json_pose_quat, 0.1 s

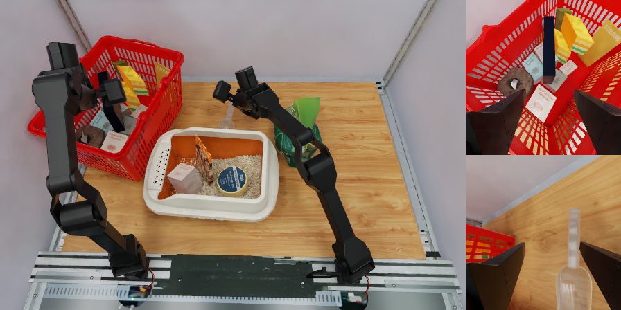R 565 42 97, 58 46 -67, -6 -80 -60, 66. L 376 403 310, 54 20 -82, 34 -94 0, 58. Camera -158 2 945, 50 3 -86, 2 -100 -2
{"right": {"position": [0.565, 0.042, 0.097], "rotation": [0.292, -0.906, 0.121, -0.282], "gripper": 0.066}, "left": {"position": [0.376, 0.403, 0.310], "rotation": [0.053, -0.939, -0.165, -0.299], "gripper": 0.058}}

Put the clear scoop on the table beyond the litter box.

{"right": {"position": [0.565, 0.042, 0.107], "rotation": [0.296, -0.903, 0.121, -0.285], "gripper": 0.070}}
